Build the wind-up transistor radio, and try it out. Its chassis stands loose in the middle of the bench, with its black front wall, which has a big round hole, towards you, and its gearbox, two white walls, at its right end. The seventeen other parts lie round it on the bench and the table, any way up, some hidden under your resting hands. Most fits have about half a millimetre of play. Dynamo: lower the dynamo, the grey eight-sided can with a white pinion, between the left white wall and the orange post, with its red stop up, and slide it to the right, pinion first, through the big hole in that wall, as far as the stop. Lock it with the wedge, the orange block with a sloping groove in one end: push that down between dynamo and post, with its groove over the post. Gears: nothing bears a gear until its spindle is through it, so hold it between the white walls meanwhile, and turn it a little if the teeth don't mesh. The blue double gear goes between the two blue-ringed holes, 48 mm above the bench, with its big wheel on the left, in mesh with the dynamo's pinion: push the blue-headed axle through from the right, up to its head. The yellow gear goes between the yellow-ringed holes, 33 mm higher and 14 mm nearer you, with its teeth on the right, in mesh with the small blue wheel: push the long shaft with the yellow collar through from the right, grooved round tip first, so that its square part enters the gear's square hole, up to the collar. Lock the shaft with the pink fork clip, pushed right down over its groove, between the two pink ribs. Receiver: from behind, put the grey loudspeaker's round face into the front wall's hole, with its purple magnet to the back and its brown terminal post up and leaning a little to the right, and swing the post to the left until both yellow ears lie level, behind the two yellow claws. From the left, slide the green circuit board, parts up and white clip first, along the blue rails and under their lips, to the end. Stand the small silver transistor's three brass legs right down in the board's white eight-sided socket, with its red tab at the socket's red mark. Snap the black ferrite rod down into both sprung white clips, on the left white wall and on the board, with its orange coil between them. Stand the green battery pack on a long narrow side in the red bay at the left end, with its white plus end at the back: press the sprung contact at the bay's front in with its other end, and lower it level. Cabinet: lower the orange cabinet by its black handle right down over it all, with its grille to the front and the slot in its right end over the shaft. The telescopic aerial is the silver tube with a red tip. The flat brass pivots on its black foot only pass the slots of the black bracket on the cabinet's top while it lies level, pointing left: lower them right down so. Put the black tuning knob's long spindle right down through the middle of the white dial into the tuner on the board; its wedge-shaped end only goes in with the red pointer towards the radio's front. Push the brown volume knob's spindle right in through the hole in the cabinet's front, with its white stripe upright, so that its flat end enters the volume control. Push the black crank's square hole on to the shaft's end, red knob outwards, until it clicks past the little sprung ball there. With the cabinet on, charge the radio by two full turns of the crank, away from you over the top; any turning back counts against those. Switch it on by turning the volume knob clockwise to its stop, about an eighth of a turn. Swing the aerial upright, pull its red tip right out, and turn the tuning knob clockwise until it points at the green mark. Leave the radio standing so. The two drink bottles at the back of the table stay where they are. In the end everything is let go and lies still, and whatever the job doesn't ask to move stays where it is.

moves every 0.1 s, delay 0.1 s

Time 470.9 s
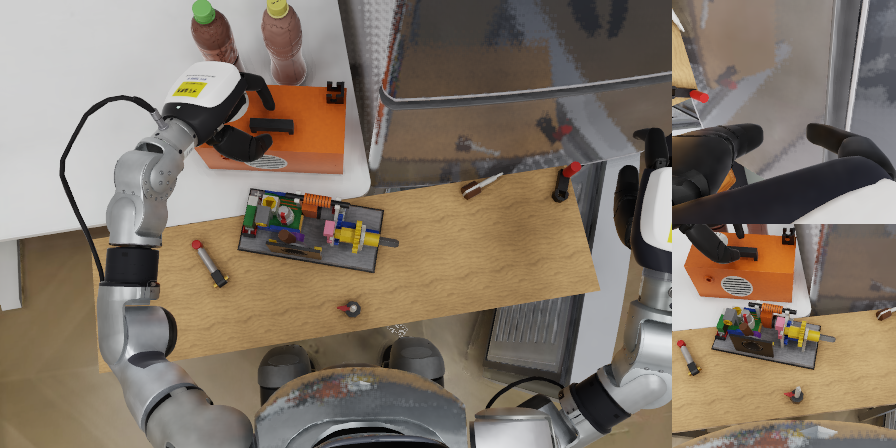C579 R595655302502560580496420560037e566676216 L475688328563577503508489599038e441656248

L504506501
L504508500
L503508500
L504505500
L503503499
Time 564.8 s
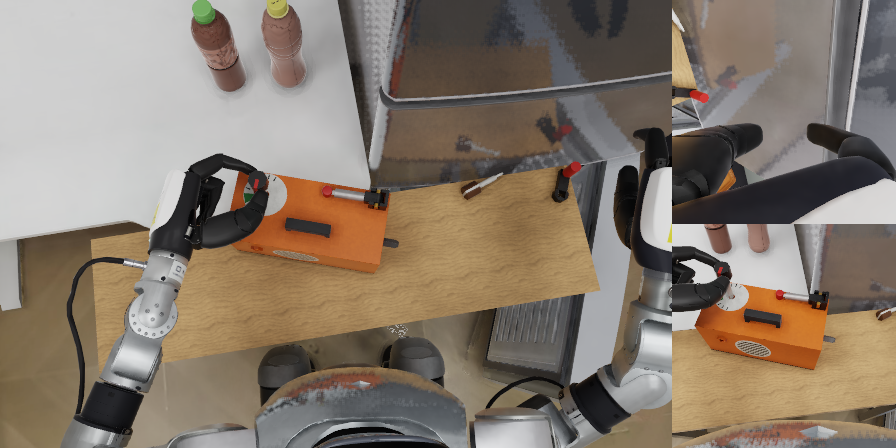C579 R595655302502560580496420560038e566676216 L473679301590518540458503591026e431658209

hold
hold
L500503501
L500506501
L500508501
L501508500
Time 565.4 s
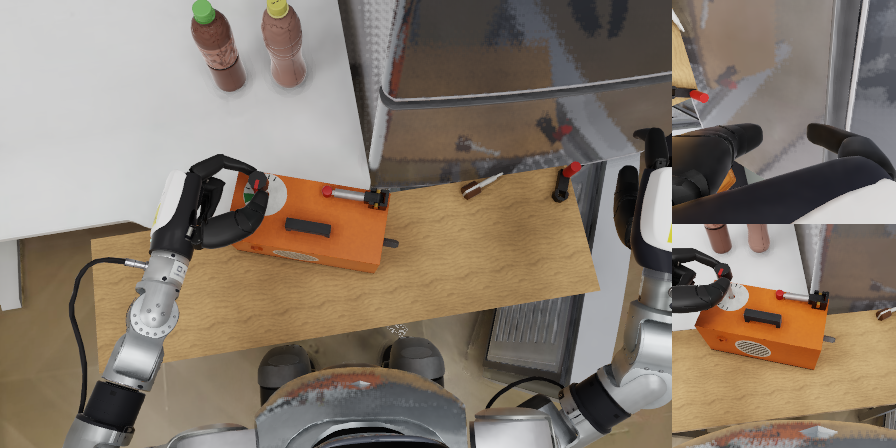C579 R595655302502560580496420560038e566676216 L473680302590518541458503591026e432659209

L501509500
L501508500
L500505500
L500502500
hold
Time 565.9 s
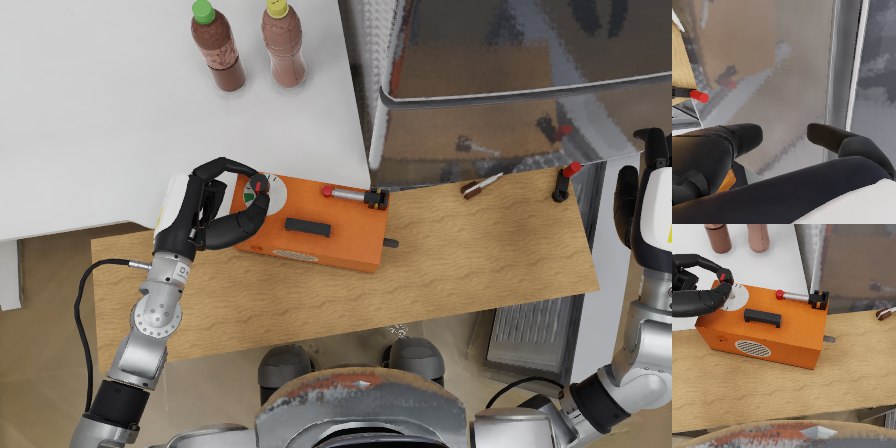C579 R595655302502560580496420560038e566676216 L473683302590518540458503591026e432660209

hold
L501507500499500499490
L500513501
L500511500
L500511500500500499490
L501510500
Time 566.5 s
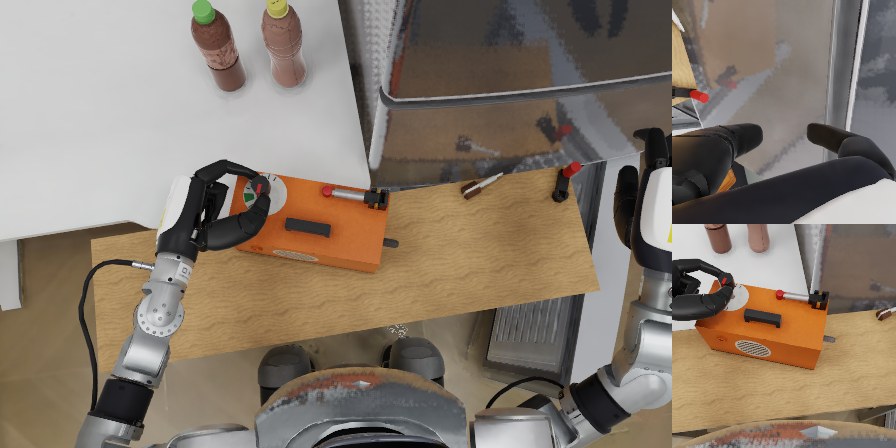C579 R595655302502560580496420560038e566676216 L473686302590517541458504591026e434662210

L501511500
L500508500
L500507500
L501507500
L501508500
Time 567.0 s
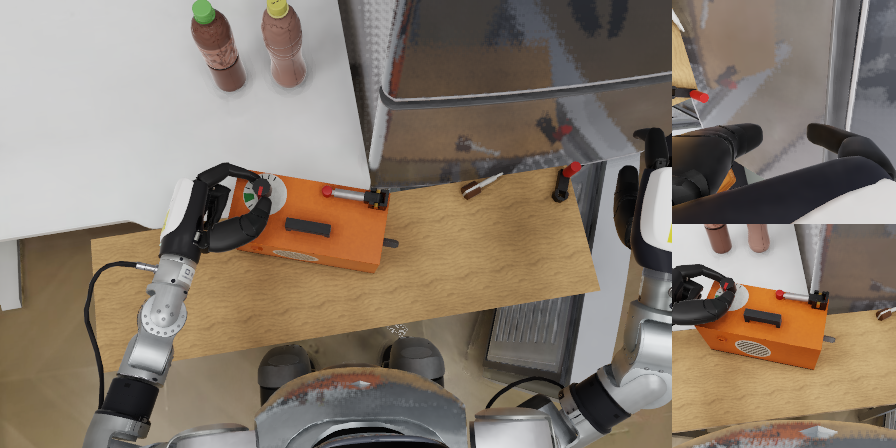C579 R595655302502560580496420560038e566676216 L473690302590516541458504591026e435664210

L501508500
L501505499
L501503499
hold
hold
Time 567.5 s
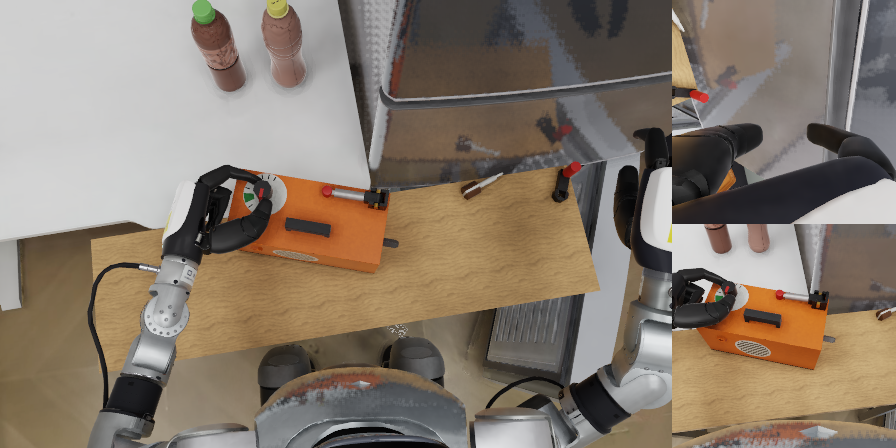C579 R595655302502560580496420560038e566676216 L473692302590517541458504591026e436665210

L501504500499501498490
L501506500
L501507499
L501504499
hold
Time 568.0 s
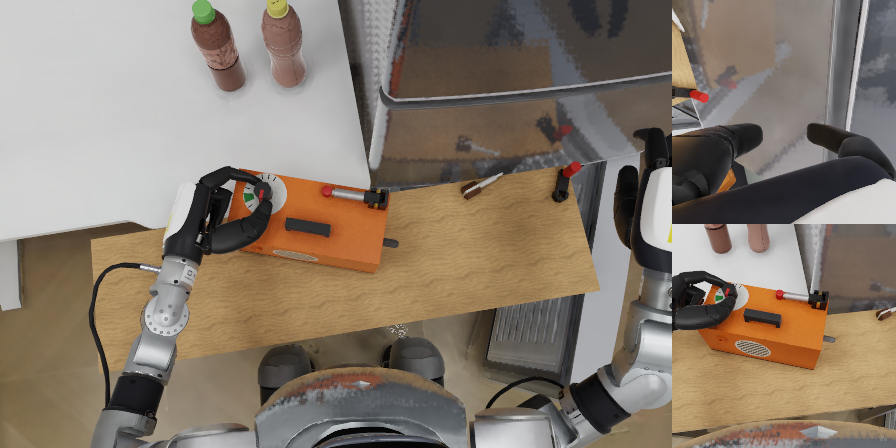C579 R595655302502560580496420560038e566676216 L473694302590516540459505591026e436665211

hold
hold
L501500500500500500520
L501500500500500499520
L501500500500500499516
L501500500500500499505
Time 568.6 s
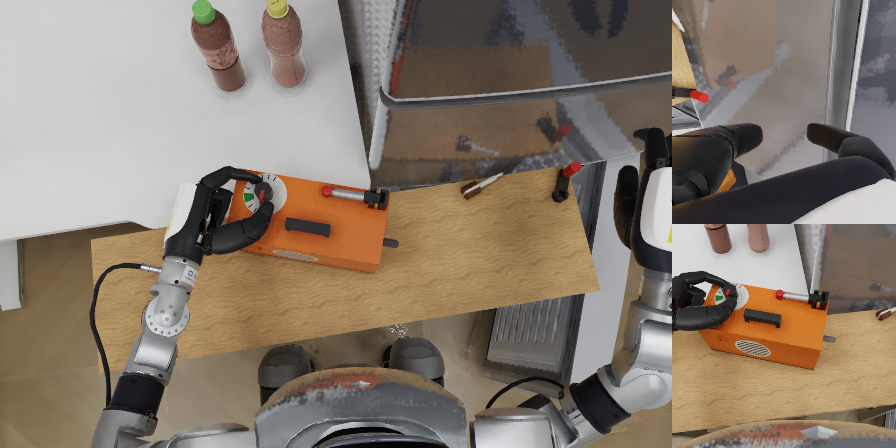C579 R595655302502560580496420560038e566677216 L473694302590515540459505591032e436666211

hold
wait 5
R493505502497500496500 L498497500
R485509503494499491500 L497493499
R480522504491498488500 L496490499500500501500
R478532504490497487500 L494488501501499501500
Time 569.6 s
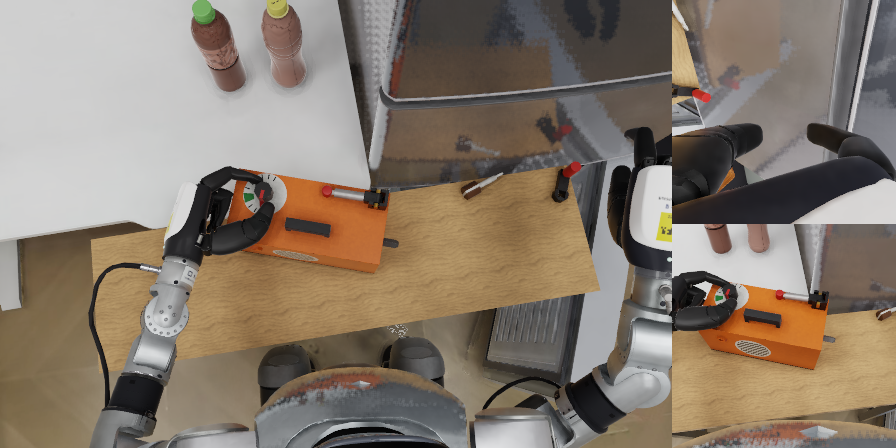C579 R591658302506563577490423564038e564677216 L473693301591516539460505591033e436665210

R478538505490496487500 L493489502501498502500
R477538505491496486500 L489489502503497505500
R477538506491496486500 L485489503504497507500
R476539505491496487500 L482488504506497509500
R483525504494497491500e493501493 L487491504504497507500
